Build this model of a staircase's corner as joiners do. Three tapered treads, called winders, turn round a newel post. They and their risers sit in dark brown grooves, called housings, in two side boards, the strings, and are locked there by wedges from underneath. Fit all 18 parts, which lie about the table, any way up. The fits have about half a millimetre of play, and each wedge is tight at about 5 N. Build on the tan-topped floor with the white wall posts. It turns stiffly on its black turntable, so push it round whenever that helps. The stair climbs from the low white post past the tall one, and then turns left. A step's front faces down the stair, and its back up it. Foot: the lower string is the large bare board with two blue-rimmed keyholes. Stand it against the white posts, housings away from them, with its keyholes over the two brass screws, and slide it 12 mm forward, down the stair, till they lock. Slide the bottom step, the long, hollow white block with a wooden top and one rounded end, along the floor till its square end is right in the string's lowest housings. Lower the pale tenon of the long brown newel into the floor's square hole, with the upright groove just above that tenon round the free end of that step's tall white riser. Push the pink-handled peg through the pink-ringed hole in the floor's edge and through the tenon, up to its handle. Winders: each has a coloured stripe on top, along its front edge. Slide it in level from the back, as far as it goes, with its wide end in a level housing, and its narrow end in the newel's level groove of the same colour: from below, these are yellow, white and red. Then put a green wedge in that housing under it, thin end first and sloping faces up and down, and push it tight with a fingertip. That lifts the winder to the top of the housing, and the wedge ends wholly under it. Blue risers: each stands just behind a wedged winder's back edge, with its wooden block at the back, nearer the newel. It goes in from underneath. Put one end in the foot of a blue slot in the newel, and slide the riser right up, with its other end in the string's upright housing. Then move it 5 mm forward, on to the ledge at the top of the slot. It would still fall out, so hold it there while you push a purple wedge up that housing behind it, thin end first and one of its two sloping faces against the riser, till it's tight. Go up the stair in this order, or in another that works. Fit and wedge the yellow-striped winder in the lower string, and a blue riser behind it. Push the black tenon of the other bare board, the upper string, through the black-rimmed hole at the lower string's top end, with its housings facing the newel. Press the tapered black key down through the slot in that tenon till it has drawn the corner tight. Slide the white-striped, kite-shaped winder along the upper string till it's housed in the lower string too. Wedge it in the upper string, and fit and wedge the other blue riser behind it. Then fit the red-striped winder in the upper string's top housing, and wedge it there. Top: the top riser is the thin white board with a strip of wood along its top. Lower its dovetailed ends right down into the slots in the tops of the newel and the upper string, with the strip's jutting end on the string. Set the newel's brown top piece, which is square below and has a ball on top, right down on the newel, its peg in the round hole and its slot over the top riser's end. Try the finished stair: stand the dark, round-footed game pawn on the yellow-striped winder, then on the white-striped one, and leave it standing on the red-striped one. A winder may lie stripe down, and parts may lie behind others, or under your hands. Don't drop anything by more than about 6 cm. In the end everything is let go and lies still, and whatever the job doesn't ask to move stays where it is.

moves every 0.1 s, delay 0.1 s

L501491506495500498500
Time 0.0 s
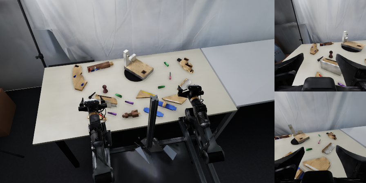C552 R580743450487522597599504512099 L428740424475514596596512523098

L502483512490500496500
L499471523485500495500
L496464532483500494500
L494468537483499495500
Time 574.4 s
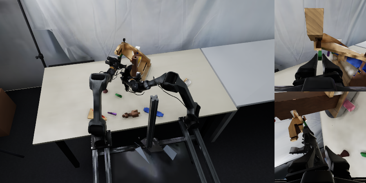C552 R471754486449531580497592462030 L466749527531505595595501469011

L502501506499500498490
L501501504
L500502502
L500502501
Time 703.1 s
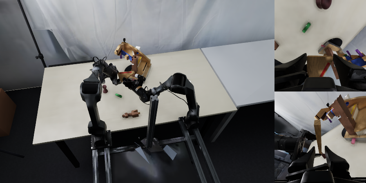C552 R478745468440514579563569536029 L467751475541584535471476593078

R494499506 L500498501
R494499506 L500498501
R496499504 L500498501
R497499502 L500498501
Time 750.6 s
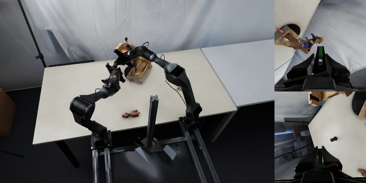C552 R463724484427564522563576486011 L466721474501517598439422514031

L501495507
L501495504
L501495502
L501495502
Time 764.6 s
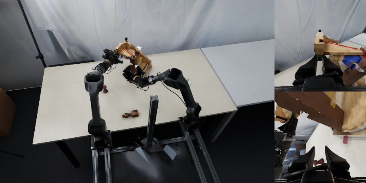C552 R476762492441543569556583496030 L463741526543521588590498457013

L501499501499500501505
hold
hold
hold
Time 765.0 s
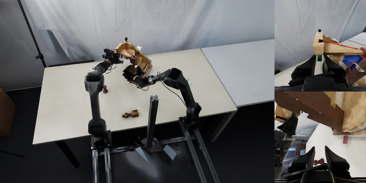C552 R476762492441543569556583496030 L463741526543523588590499456020

L499499497
L498499495
L496499492
L495499489
L494499489
L496498492
L495498492
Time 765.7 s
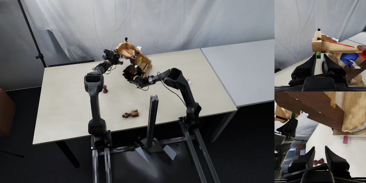C552 R476762492441543569556583496030 L463741523543524587590498456020

L494498491
L494498490
L495497493
L496497495
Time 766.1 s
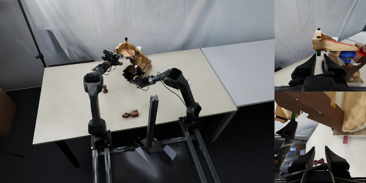C552 R476762492441543569556583496030 L462741521543524587590499456020

L497497497
L497498497
L497498497
L497498497
L497498498
L497498498
L497498498
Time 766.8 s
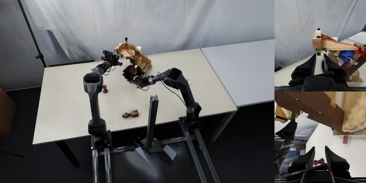C552 R476762492441543569556583496030 L462741521543523587590499456020

L498498498
L498499498
L498499499
L498499499
L498498499
L498499499
L498499499
L498499499
L498499499
L498499499
L498499499
hold
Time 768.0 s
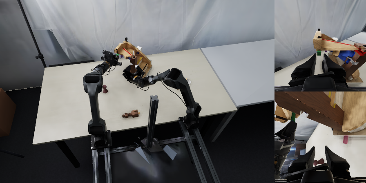C552 R476762492441543569556583496030 L462741521543523587590499456020

hold
hold
hold
L499501499500501501480
L497503498500501501480
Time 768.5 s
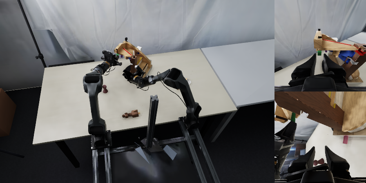C552 R476762492441543569556583496030 L461740521543523587590499456013

L497503498500501501495
L499503498
L501503499
L502502499
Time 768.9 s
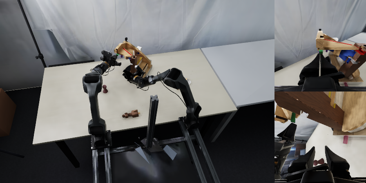C552 R476762492441543569556583496030 L460740520543522588590498456000

L502502499
L502502499
L502502499
L502503499
L502502499
L501502500
hold
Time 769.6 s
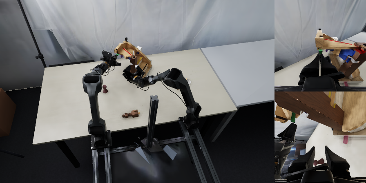C552 R476762492441543569556583496030 L460741520543523587590499456000

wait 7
L502500502
L503500504
L504499508
L505499510
L506499511
L506499511499500500500
